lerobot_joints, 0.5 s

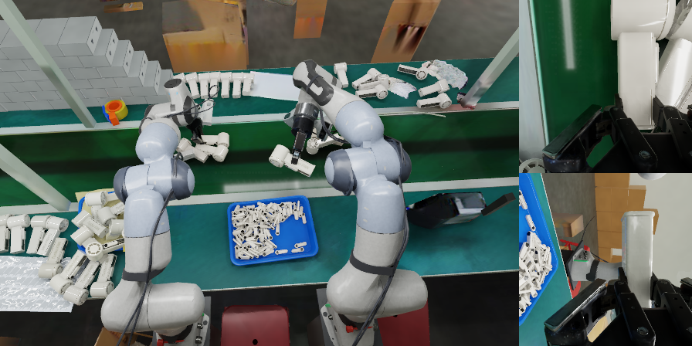R joints 0 44 5 -71 34 42 -60, 437 -129 302, -93 32 -17, -19 -1 98, 26. L joints 2 57 -4 -63 -5 119 -87, 764 241 41, -2 -15 -99, -100 2 2, 36. Camera -134 19 1192, 52 -3 -86, -6 -100 -1
{"right_j1.pos": -0.5, "right_j2.pos": 43.6, "right_j3.pos": 4.9, "right_j4.pos": -70.9, "right_j5.pos": 33.8, "right_j6.pos": 41.8, "right_j7.pos": -60.2, "right_grip.pos": 29, "left_j1.pos": 1.7, "left_j2.pos": 57.2, "left_j3.pos": -4.1, "left_j4.pos": -63.3, "left_j5.pos": -5.4, "left_j6.pos": 119.5, "left_j7.pos": -86.6, "left_grip.pos": 41}

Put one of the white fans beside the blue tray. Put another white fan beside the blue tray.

{"right_j1.pos": -0.5, "right_j2.pos": 43.8, "right_j3.pos": 5.2, "right_j4.pos": -70.5, "right_j5.pos": 33.8, "right_j6.pos": 41.8, "right_j7.pos": -59.6, "right_grip.pos": 0, "left_j1.pos": 1.7, "left_j2.pos": 56.5, "left_j3.pos": -4.3, "left_j4.pos": -62.6, "left_j5.pos": -4.6, "left_j6.pos": 118.1, "left_j7.pos": -86.7, "left_grip.pos": 0}
